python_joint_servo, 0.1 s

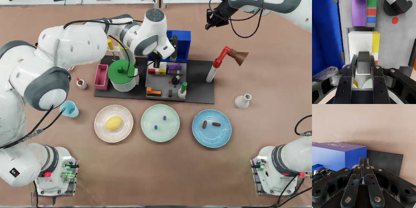R joints 9 19 11 -104 26 131 10, 616 -221 228, 2 43 -90, -8 -90 -43, 0. L joints -44 34 -4 -94 4 132 45, 481 29 112, 4 -2 -100, -100 7 -4, 22. Camera -81 26 1034, 34 1 -94, 0 -100 -1
right.servo_j([0.152, 0.329, 0.197, -1.807, 0.458, 2.287, 0.181])
right.gripper.move(0.000)
left.servo_j([-0.770, 0.587, -0.073, -1.649, 0.064, 2.295, 0.789])
left.gripper.move(0.022)

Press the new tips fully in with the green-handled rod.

right.servo_j([0.117, 0.486, 0.223, -1.646, 0.543, 2.291, 0.081])
left.servo_j([-0.754, 0.605, -0.081, -1.626, 0.049, 2.320, 0.810])
left.gripper.move(0.000)
